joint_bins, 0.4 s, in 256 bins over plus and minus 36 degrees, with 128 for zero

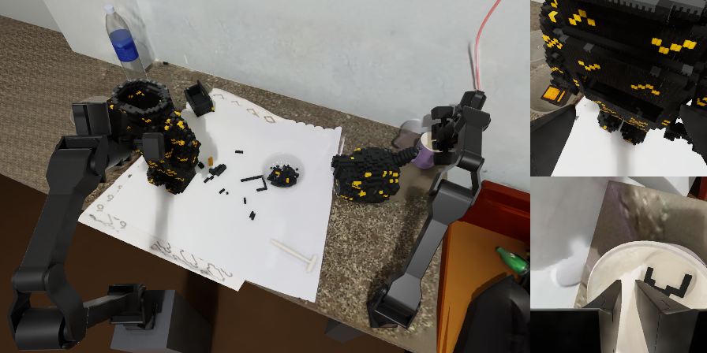R joints -29 143 132 -51 -6 65, 529 -585 89, 47 -14 -87, -88 1 -47, 11. L joints 1 70 73 -43 0 1, 355 316 290, 77 1 -64, 1 -100 -1, 86. Camera -133 -1 861, 56 -1 -83, -1 -100 1

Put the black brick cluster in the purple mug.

128 119 126 128 128 130 33 128 128 128 128 128 128 255
